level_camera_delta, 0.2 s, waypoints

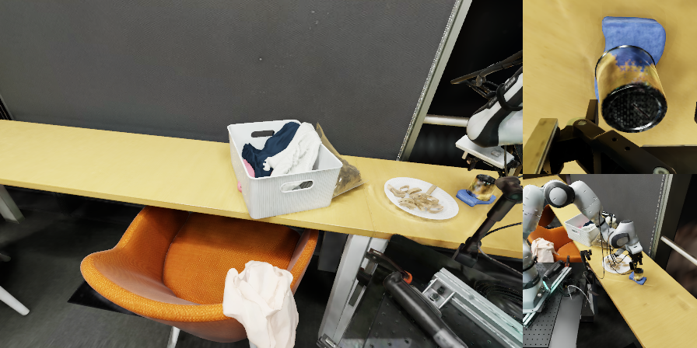R 759 457 704, 28 95 15, -39 -3 92, 84. Camera 548, 2 55 83, 100 -3 0

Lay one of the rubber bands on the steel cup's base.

R449466497492480506463
